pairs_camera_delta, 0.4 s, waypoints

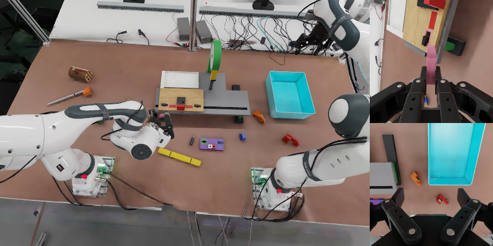R 589 -335 904, -1 48 88, 100 4 -1, 88. L -144 -32 968, 2 -38 93, 20 91 37, 12. Camera 1113, 1 -41 -91

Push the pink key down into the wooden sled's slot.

R: position x=+0 y=+0 z=+0 grip=+1 | L: position x=+17 y=-36 z=+4 rotation rx=+13.0 ry=-14.6 rz=+27.7 grip=-12
